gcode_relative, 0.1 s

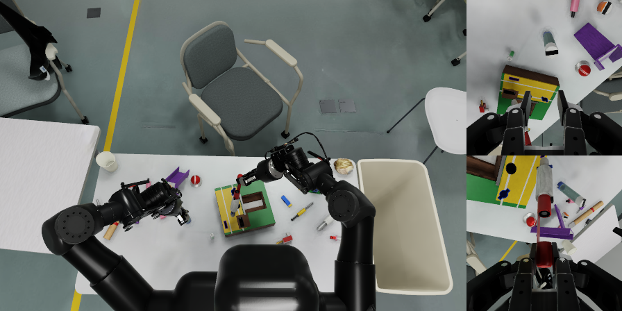R 423 25 277, 2 64 -77, -64 60 48, 21. L 311 225 263, 17 -16 -97, 81 58 5, 36. Camera 28 29 1372, 41 3 -91, 6 -100 0

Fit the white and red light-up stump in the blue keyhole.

T1 G91 G1 X3.0 Y3.0 Z-0.2 A0.4 B-3.1 C2.9 S0.0
T2 G91 G1 X-0.4 Y0.1 Z-0.1
